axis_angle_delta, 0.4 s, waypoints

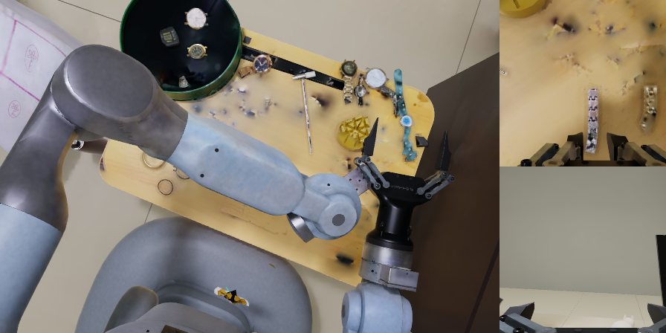R 475 -188 350, 98 19 3, 19 -98 1, 103. L 311 -141 76, -1 -11 -99, -58 -81 9, 23. Camera 293 9 1056, 4 1 -100, 37 -93 1

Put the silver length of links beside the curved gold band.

right position: 0.0 0.0 0.0; rotation: -0.76 0.64 -0.13 0.1
left position: -0.1 3.5 0.5; gripper: 6.0
